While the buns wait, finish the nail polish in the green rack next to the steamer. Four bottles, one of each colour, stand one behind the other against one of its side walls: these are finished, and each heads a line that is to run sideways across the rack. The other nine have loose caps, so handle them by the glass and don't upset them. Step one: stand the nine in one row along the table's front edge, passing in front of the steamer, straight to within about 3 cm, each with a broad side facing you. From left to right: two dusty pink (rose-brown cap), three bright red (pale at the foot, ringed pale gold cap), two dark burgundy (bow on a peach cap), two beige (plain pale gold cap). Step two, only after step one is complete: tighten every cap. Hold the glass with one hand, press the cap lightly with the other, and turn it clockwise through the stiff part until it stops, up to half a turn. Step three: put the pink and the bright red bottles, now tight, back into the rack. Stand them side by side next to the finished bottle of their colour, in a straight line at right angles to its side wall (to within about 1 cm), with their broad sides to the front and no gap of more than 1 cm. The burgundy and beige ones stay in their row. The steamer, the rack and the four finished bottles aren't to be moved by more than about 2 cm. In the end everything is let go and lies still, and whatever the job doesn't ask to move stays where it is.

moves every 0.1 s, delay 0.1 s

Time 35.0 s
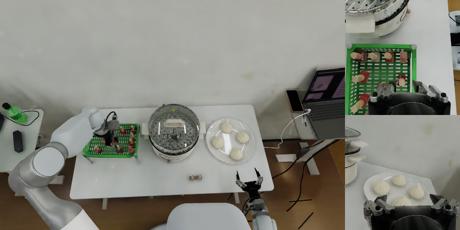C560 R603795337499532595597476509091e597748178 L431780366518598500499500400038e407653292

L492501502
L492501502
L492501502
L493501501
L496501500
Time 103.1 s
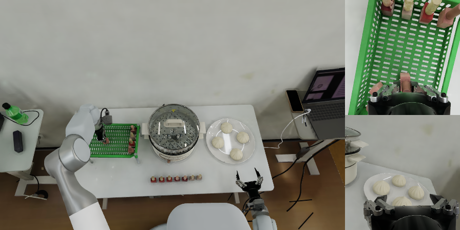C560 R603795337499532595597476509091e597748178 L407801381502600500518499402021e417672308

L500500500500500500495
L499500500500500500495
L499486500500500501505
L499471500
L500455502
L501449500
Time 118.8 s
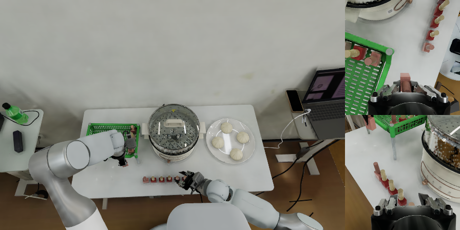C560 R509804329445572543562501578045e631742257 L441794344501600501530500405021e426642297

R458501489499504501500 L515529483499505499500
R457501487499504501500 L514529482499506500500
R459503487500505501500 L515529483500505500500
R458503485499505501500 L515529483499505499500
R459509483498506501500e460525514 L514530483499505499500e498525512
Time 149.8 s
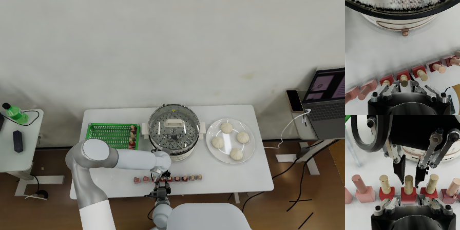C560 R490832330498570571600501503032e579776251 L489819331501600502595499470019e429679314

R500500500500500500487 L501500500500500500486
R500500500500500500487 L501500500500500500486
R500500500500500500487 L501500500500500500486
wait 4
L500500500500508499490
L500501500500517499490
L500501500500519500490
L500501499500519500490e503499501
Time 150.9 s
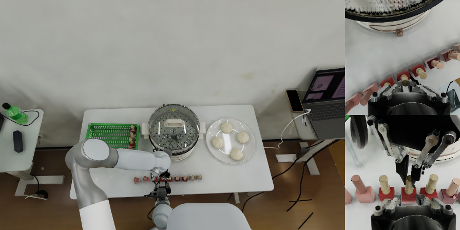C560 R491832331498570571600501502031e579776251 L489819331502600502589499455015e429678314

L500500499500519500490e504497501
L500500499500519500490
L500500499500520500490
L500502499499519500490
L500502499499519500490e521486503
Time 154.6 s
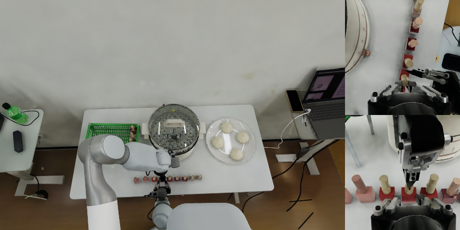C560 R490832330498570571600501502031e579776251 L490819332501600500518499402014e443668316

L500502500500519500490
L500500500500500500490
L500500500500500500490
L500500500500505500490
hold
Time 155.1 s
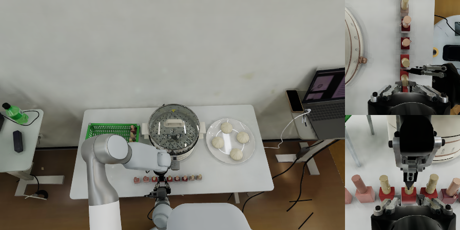C560 R490832330498570571600501502031e579776251 L490819332501600499502499400015e446667316

hold
hold
R500500500500500500514 L500500500500500500522
R500500500500500500508 L500500500500500500522
R501500500500500500506 L499500500500500500518
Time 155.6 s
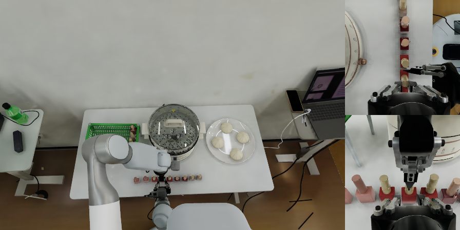C560 R490832330497570571600501502036e579776251 L491819332502600499501499400023e446667316

L499500500500500500505
hold
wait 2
R500494494 L507500500500496500500
R500488488 L514500500500492500500
R501487484 L520500501500491500500
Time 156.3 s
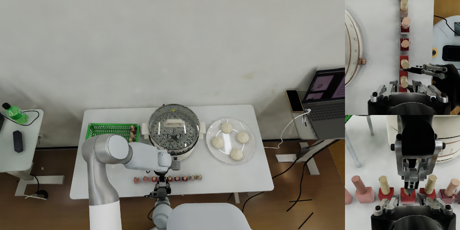C560 R491830330498570571600501502039e579776250 L492819331502600499505499400035e446667316

R502493489e501502486 L512500501500495500500
R502499495e499502489 L505500501
R501502497
hold
hold
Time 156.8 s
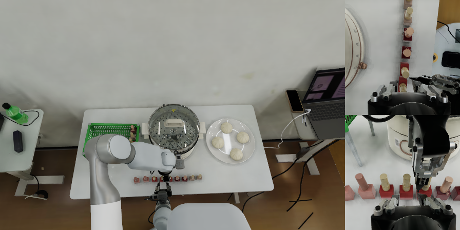C560 R492828326498570571600501503039e581777247 L496819332502600499511499401035e448669316

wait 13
R500506500 L503500501500498500500
R500512500 L507500501500496500500
R504511498499495499500 L509499501500496500500
R507505495499491499500 L510499500500496500500
R518500497500494499500 L510500500501495500500
R525499500e523495491 L511500500501495499500
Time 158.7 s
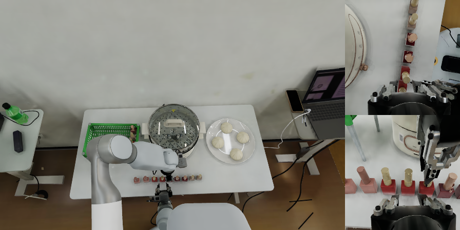C560 R492830325492571570600502509039e585776246 L499819332502600500519499402035e448670317

R525500502e519495489 L507500499500477499500
R523502502 L502500500500463500500
R516501502 L500501499499474500500
R509501505 L502500499500477499500
R504502508 L502500501501472499500e494503500
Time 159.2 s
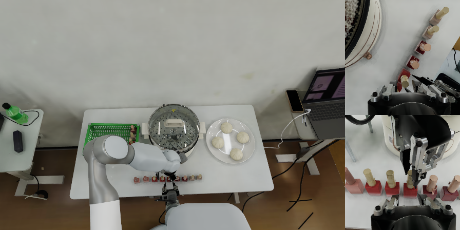C560 R500830326492571570599502510039e592774244 L501819332502600501557500418035e444675317

R504502510 L500500499500475500500e493505500
R504501509e497501498 L500500499500483500500
R503503507e497502497 L501500500500482499500
R501506505 L501500500500477499500
R500507505 L501500500500475500500e476523499
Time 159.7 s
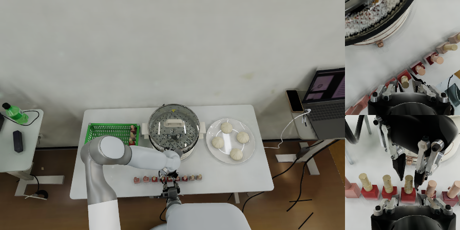C560 R501830330492571570599501510039e592774244 L500819332502600502586499449035e441677317

R500505506 L501500499500479500500e472529498
R501502505 L504501496499489498500
R501501503 L503500498500497499500
hold
hold
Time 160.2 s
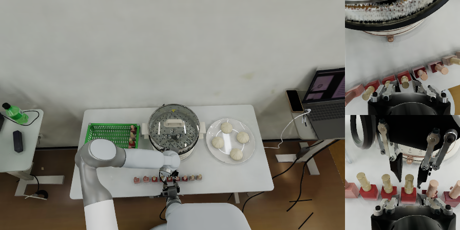C560 R501832331492571570599501510039e591774244 L500819332501600502596500470035e434684316

hold
hold
R500500501500500499478 L501500500500500500465
R500500500500500499478 L501500500500500500465
R500500500500500500485 L500500500500500500476
R500500500500500500487 L499500500500500500486
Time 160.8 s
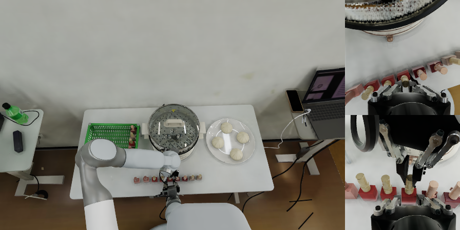C560 R501832331492571570599501510031e591774245 L500819331501600502596499470015e434684316

R500500499500500500487 L500500500500500500486
R501500499500500500487 L500500500500500500486
R501500500
R500500500
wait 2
L500500500500508500490
L500502500500517500490
L499503500500520500490e496507500
L499503501500519500490e497507500
L500503500499518500490
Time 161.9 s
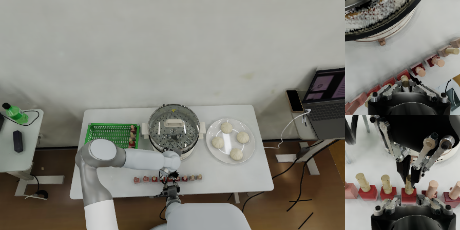C560 R501832331492571570599501510031e591774245 L500819332502600502586499449015e434684316

L499501500500519500490
L499499500500519500490
L499497500500519500490e515482502
L499498500500519501490e521478502
L499500501500520501490
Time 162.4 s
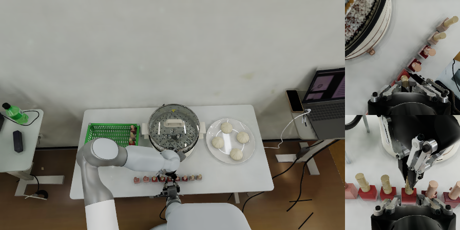C560 R501832331492571570599501510031e591774245 L501819332503600501563499422015e436681317

L499502501500520501490
L499503500500519500490e521485501
L499503500500519500490e525482501
L499501500500519500490
L499499500500519500490
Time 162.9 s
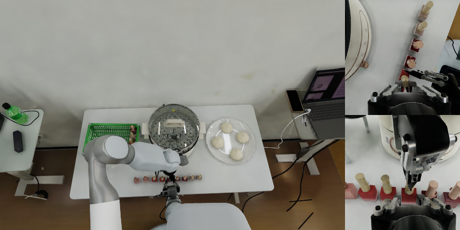C560 R501832331492571570599501510031e591774245 L501819332502600500531499405015e445674317

L500497500500520500490
L500498500500520500490e516489499
L500501500501519500490
L500503500500519500490
L500503500500520501490
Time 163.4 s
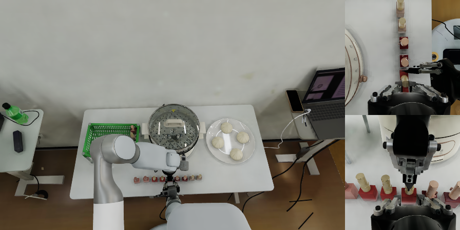C560 R501832331492571570599501510031e591774245 L502820332502600499496499400015e451670317

L501502500500519500490e500504501
L501502500500519500490e492507502
L501502500500519500490
L501502500500519500490
L500500499500520500490e494504501
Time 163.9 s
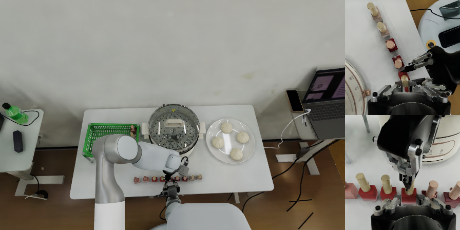C560 R501832331492571570599501510031e591774245 L502820332501600499461499408015e453670317

L500497499500520500490e487505501
L501498499500518499490
L502500500500519499490
L501502499500520500490e495507501
L501503500500519501490e490512502
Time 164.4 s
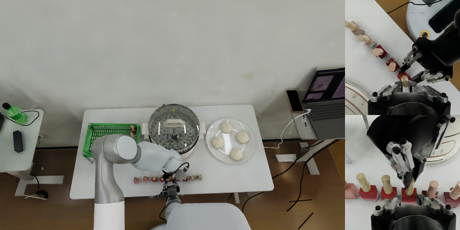C560 R501832331492571570599501510031e591774245 L502820332501600499430500429015e453670317

L502504499499526500490
L501503499499534500490
L500500499500537500490e498501500
L500497499500538500490e490503500
L500497498500532500490
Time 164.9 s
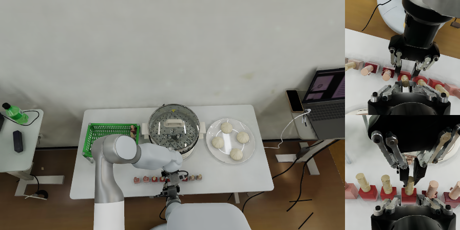C560 R501832331492571570599501510031e591774245 L503820331499600498402499478015e452671317

L500500500500500500490
R501501500 L500500500500500500490
R502501500 L501500500500507500490
L500499500500504500490
hold
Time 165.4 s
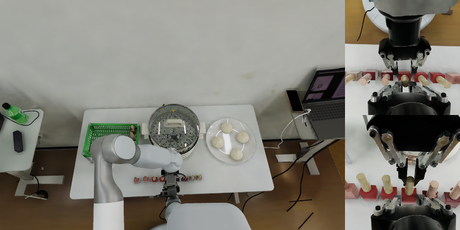C560 R501832331492571570599501510031e591774245 L503820331499600499400499495015e451672317

hold
R501501500500500500514 L500499500500500500522
R501501500500500500509 L500499500500500500522
R501501500500500500506 L500500501500500500518
L500500501500500500505
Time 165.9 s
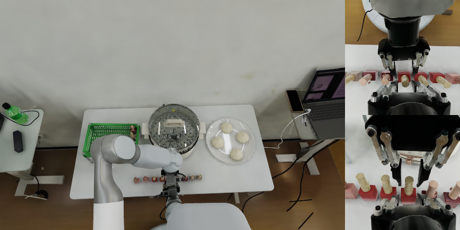C560 R501832331492571570599501510039e591774245 L503820330499600498400499496032e451672317

hold
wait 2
R500497496 L500500501500481500500
R500495492 L500500500500462500500
R500493489 L501501499500456500500e465529502
R500493488 L502501498500456499500e461535500
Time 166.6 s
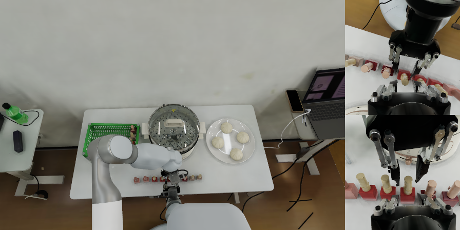C560 R502831330492571570600501510040e592774244 L502819332499600499408498461035e447675317

R501494489 L505502495499455498500
R503495490 L504501496500456498500
R507497493 L504501498500456499500
R510499495500501500500e505499489 L502501496499456499500
R511500497e504499488 L511502497500467498500
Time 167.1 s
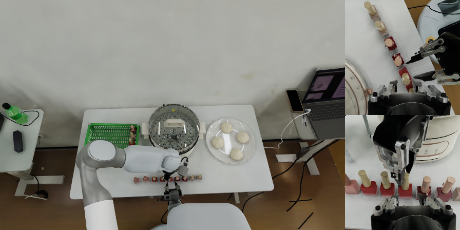C560 R504828326492570571600501510040e594773241 L502820332501600498466499406035e434687317

R511501497500501500500 L510502505502474502500e544467505
R512501499500501499500 L512503505501479502500e539480504
R512501499500502500500 L514503504501482501500
R511501500 L514503503501482501500
R511502500 L516504500500483500500e521500501
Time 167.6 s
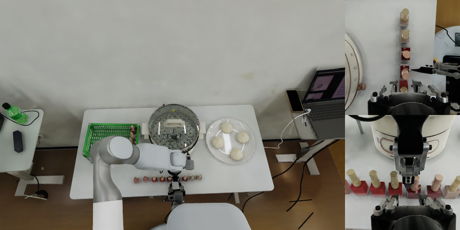C560 R509829326494570571600501507040e597772238 L509821332502600500510499400035e448679319

R507501500 L510503499500490500500
R505502502e500500495 L502501502500477501500
R503504505e498501496 L500500501500460500500
R502506507 L500501499500458500500
R499505506 L501501497499465500500
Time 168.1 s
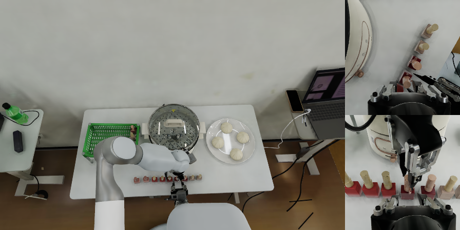C560 R513830328494570571600501507040e599771237 L511821333502600501556500417035e450681319

R498503507 L502501497499472500500
R498502508 L501501499500472500500
R498503508 L501501499500470500500e478523499
R497503508 L501501497500470499500e472531498
R497501505 L504502494499482498500
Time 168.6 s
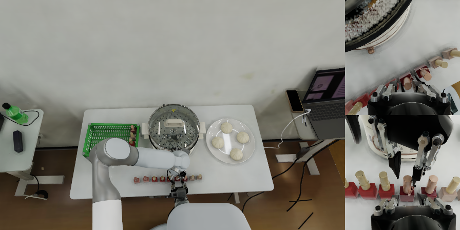C560 R513833330495571571600501507040e599772238 L510821333500600503592501461035e444687319

R498499503 L504501494499496499500
R498498501 L502500497e495508499
R498498501 L501500498e495507499
R498498501 L501501497
R498498501 L501500498
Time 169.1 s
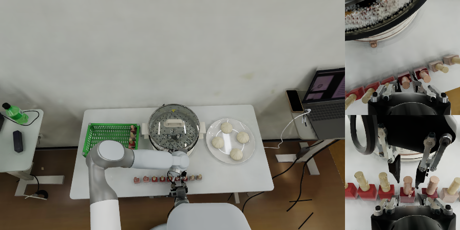C560 R513833331495570571600501507040e598772238 L511822332502600502595499470035e439692318

R498498501
R499499501
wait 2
R500500500500500500478 L500500499500500500465
R500500500500500500478 L500500499500500500465
R500500500500500500484 L500500500500500500476
R500500500500500500487 L499501501500499500485
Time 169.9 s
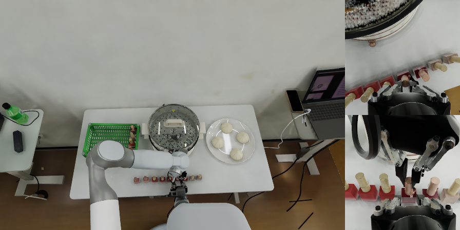C560 R512833331494570571600501507031e598772238 L511822331502600502595499469015e440692318

R500500500500500500487 L500501501500500500485
R500500500500500500487 L500501501500500500485
L499500501
L499500500
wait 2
L500500500500516500490
L500501500500532500490
L499500500500537501490e505496501
L499500500500536501490e512488502
L500499500500536500490
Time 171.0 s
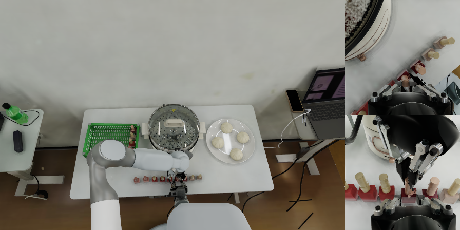C560 R512833331495570571600501507031e598772238 L512822332502600501573499432015e442690319

L499497500500537501490
L498497500500538501490e533467499
L499499500500537501490
L500501500500537500490
L501502499500537500490
